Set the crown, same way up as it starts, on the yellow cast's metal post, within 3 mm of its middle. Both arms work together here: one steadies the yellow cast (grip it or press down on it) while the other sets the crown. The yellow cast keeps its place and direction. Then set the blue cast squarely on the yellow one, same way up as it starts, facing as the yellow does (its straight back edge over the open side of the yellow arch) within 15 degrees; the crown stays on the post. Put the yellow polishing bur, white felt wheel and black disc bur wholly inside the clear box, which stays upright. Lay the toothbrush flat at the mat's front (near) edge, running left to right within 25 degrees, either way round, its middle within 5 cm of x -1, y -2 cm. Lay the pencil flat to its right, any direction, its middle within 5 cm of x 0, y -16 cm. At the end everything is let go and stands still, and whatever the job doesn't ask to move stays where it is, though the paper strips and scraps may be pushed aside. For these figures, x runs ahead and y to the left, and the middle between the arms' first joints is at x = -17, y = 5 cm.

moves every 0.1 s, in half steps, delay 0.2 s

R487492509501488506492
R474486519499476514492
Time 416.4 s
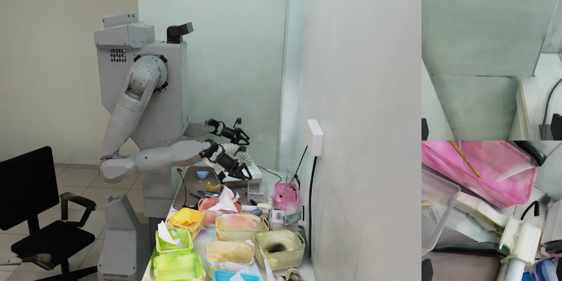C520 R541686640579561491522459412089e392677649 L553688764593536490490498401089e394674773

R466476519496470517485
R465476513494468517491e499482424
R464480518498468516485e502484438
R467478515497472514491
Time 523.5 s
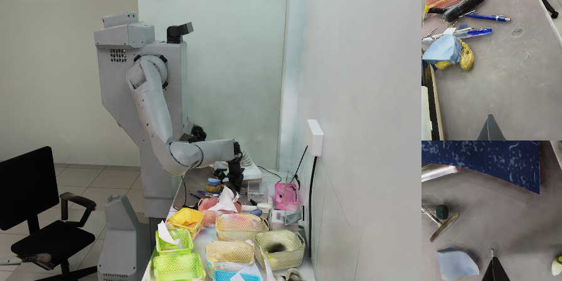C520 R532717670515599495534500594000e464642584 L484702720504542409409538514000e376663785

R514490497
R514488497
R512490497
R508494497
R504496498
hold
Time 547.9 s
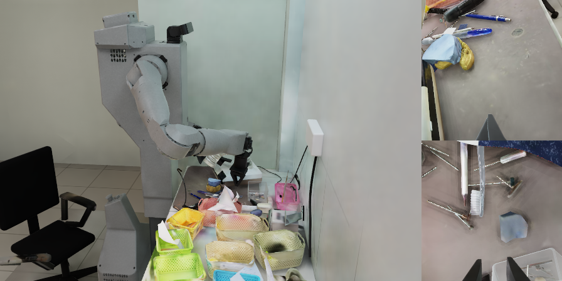C520 R527701656489599510537495593018e464621571 L485702720504542409409538514000e376663785

R417516494506520516500e444498481
R417516494506520516500e442498482
R411522495506522518500
R415522498506522516500
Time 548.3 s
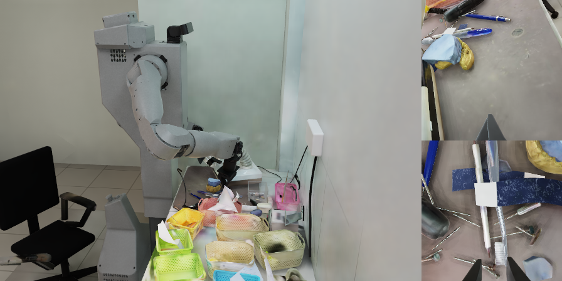C520 R513703655482597516551495586018e455620567 L485702720504542409409538514000e376663785

R425520497505518514500
R450514499505510510500
R458512498503508508500
R462512502503510508500
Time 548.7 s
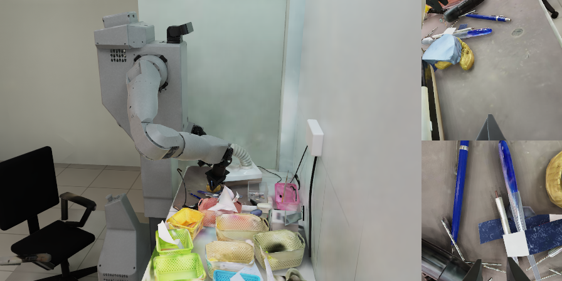C520 R500707654476594523562497578018e447618564 L485702720504542409409538514000e376663785

R460512504503510508500
R464514500503508508500
R470510501503506506500
R478506500
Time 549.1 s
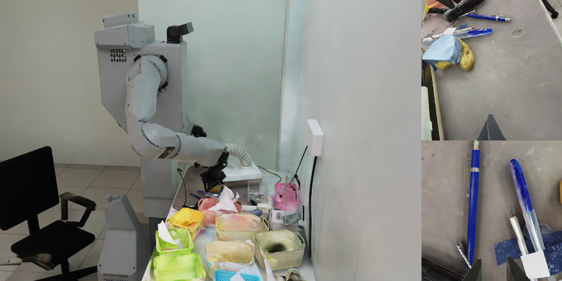C520 R494709654474593526567498574018e444617563 L485702720504542409409538514000e376663785

R480506502500502504500
R478506502502504504500
R476506502503504506500
R474508501501504506500
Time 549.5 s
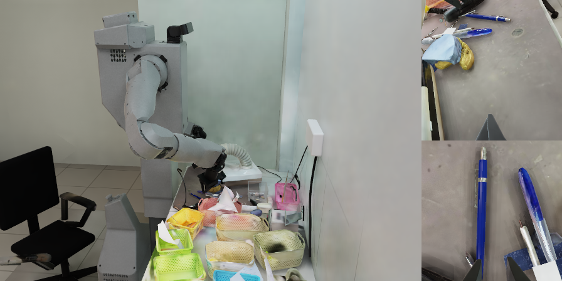C520 R492710654473592528570498572018e442617563 L485702720504542409409538514000e376663785

R480506500
R486504501
R490502503
R492502503
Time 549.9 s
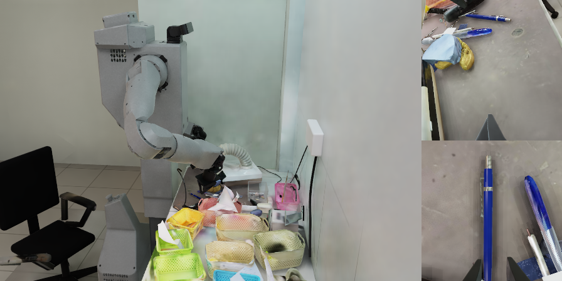C520 R489710654472592529571499570018e441616562 L485702720504542409409538514000e376663785

R492502503
R494500503
R496500500
hold
hold
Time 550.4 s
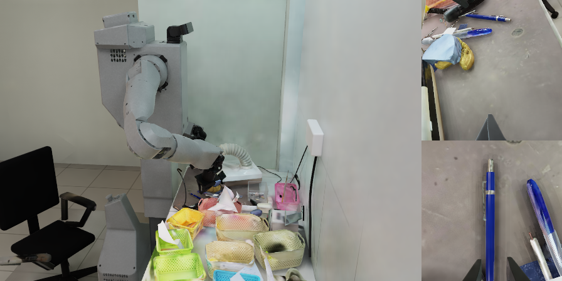C520 R489711655472591529571500570018e441616562 L485702720504542409409538514000e376663785

R492514503
R486524505
R485528508
R492518503
R500514504
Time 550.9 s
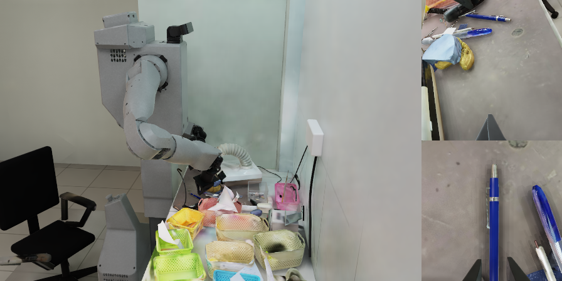C520 R486713655471591530571500570018e440617562 L485702720504542409409538514000e376663785

R502516504
R498518504
R498514504
R500514502
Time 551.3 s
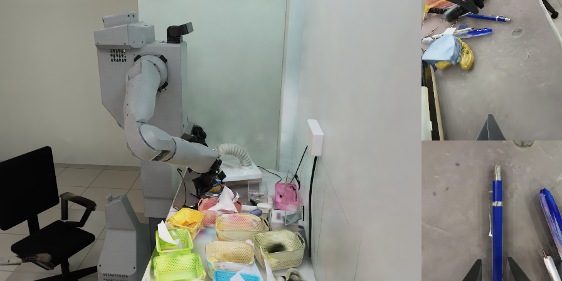C520 R486716656471591530571500570018e440618563 L485702720504542409409538514000e376663785

R502516502
R500516502
R500510502500498500482
R502504502500498500482
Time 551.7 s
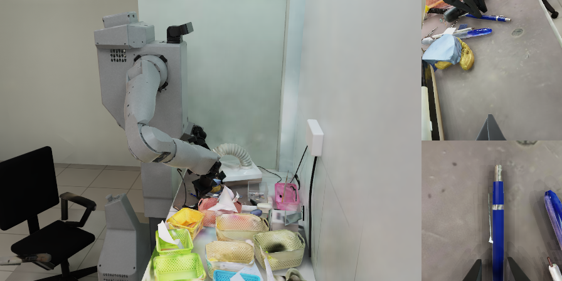C520 R485718656471591530572500570018e441620564 L485702720504542409409538514000e376663785

R504502500500500500493
R504500500500500498493
R504502500500500498493
hold
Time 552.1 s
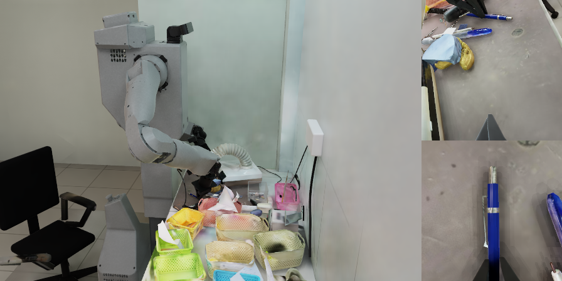C520 R485719656471591530571500570008e441620564 L485702720504542409409538514000e376663785

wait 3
R491496509
R478492518
R473492517500488500493
R471492511502474504493
R480492504500466502493
